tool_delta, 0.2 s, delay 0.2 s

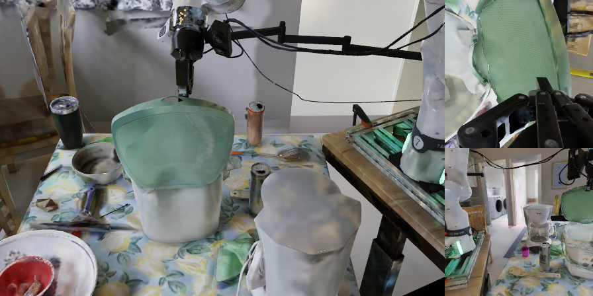R -87 593 937, -5 62 -78, -5 -78 -62, 0. Camera 1010, 0 61 79, 100 0 0

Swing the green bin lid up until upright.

R510500501503499500500
